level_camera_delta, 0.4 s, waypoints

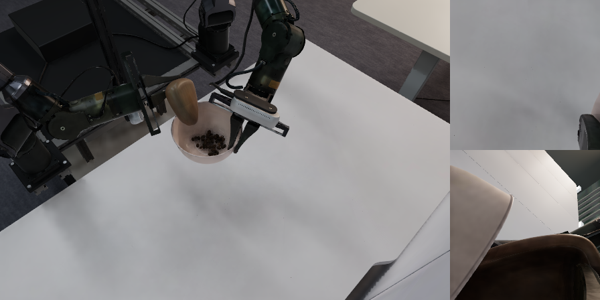R -99 484 503, 92 -5 39, -31 -70 64, 12. L 20 567 410, -38 77 -52, -90 -19 39, 6. Camera 804, 0 82 57, 100 0 0

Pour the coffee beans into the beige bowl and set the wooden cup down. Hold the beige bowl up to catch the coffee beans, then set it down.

R499509486521506513488 L510536498500499500494
